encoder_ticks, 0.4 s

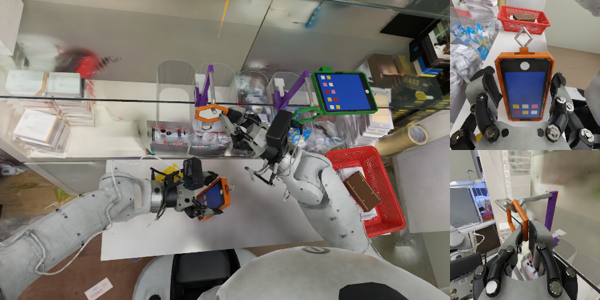R joints 102 73 -120 -113 -68 -21 10, 413 64 343, 54 82 17, 84 -55 0, 9. L joints 57 -36 -20 -96 57 -39 23, 276 51 154, 3 -98 -17, -98 -6 16, 81. Camera 139 197 855, 34 -23 -91, -7 -97 22
3203,2880,679,762,1280,1811,2159,9,2701,1635,1817,956,2701,1608,2312,81

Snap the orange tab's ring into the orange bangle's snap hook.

3203,2880,679,762,1280,1811,2159,5,2692,1541,1788,1137,2805,1597,2569,61
